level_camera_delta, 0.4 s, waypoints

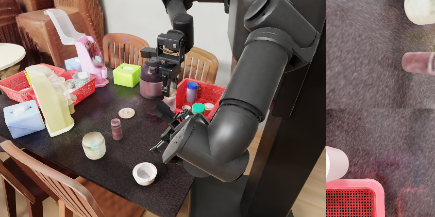R 27 493 830, 0 100 1, 50 0 86, 51. L -23 644 670, -58 76 28, 45 1 89, 89. Camera 700, 0 57 82, 100 0 0

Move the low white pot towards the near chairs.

R549484528500480500487 L484490473492501485501
